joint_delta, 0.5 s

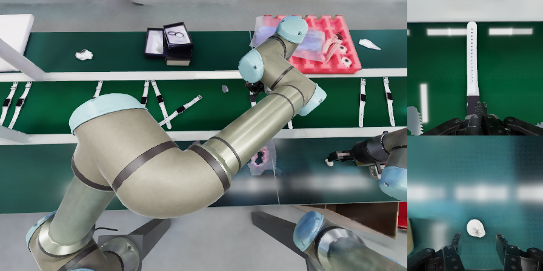R joints 52 -99 143 -135 -91 -37, 333 -464 53, 1 -1 -100, 0 100 -1, 49. L joints 39 -38 51 -104 -90 -50, 622 -169 72, 0 1 -100, -1 100 1, 0. Camera 229 78 709, 31 -2 -95, -3 -100 2

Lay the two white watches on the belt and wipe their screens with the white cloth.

R487531528443501487499 L500500500500500500499
